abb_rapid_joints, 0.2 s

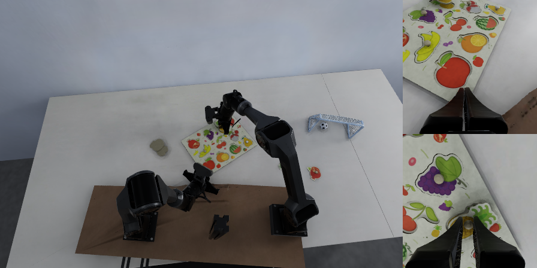R joints 24 134 -102 11 57 -73, 432 -63 30, 1 15 -99, 100 3 2, 11. L joints -67 105 -23 -50 -39 12, 191 14 16, 61 -41 -68, -55 -83 0, 0. Camera -98 40 976, 46 -1 -89, -3 -100 -1
T_ROB_R: MoveAbsJ [24.3,133.7,-102.3,10.5,56.6,-73.5], vmax, fine, tool0;
T_ROB_R: g_MoveTo 10.8;
T_ROB_L: MoveAbsJ [-67.2,105.1,-22.9,-49.9,-39.0,12.4], vmax, fine, tool0;
T_ROB_L: g_MoveTo 0.0;

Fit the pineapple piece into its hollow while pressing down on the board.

T_ROB_R: MoveAbsJ [24.2,134.0,-101.5,10.6,56.5,-73.6], vmax, fine, tool0;
T_ROB_R: g_MoveTo 0.0;
T_ROB_L: MoveAbsJ [-67.2,105.5,-22.5,-50.4,-36.9,12.4], vmax, fine, tool0;
